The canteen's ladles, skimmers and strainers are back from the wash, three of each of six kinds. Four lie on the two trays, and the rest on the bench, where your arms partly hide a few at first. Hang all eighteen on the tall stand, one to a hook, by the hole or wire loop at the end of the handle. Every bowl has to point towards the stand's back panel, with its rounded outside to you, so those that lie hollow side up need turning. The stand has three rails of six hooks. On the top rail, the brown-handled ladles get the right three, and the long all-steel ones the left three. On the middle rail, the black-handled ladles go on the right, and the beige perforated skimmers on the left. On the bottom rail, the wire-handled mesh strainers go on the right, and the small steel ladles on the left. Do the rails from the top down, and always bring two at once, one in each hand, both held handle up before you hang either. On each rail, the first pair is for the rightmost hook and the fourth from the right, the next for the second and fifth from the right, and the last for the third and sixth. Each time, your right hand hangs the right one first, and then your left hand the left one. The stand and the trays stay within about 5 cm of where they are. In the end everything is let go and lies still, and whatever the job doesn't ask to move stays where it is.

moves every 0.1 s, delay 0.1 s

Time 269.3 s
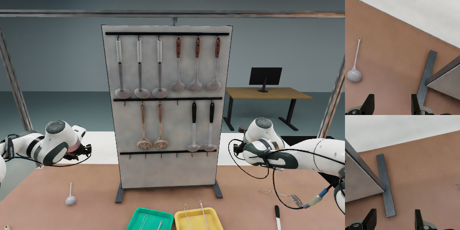C523 R605665497503585552597510479051e632592348 L372657478490582556590483540049e354600325

R512522490489499503500 L471517483492498498500
R512523490488499503500 L469518482492498498500
R514526491487499503500 L463521481491497497500
R509522494490498503500 L470516484493498498500
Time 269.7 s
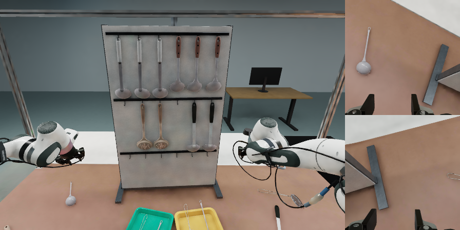C523 R612670494503589546597509476051e633592349 L363663476492586550588483545049e352601324

R509523496490498503500 L469517483493498497500
R510524495489499503500 L468517483492498497500
R513527494487499504500 L463520481491498497500
R508521496489499503500 L471515485493499498500
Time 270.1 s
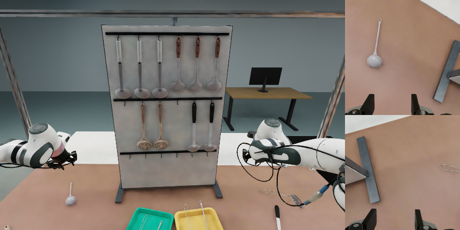C523 R618675493502592539596509473051e634592351 L353669472493590544585482549049e351601324

R509521498489499503500 L469516485493498498500
R510521499489499503500 L468518485492498497500
R514523499488499504500 L463521484490497497500
R510518500490498504500 L470517488492498498500
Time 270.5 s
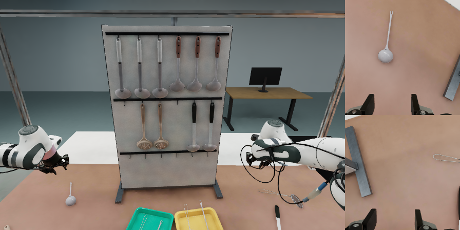C523 R624681491501595531595508471051e634592354 L343674468496592538583482552049e350602324

R512519501490499504500 L468518490492498498500
R513520500489499504500 L466519491491498498500
R515522499488499504500 L460523490489497498500
R510518500490499504500 L466518494491498499500
